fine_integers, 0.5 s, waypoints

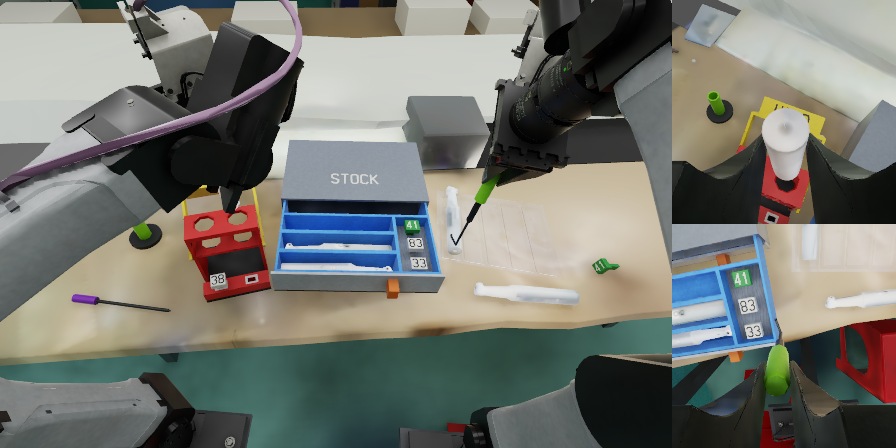R 294 -199 317, 53 0 -85, -11 -99 -7, 17. L 308 196 342, 77 59 -24, 63 -78 8, 30. Camera -69 -6 628, 64 3 -77, 7 -100 2
29422,-19866,31698,-29792,1920,-8509,1667,30750,19554,34209,-20763,-8089,-16797,2963

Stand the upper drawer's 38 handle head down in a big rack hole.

29452,-19865,31710,-29802,1910,-8505,0,32434,18355,30735,-21119,-7236,-15786,0
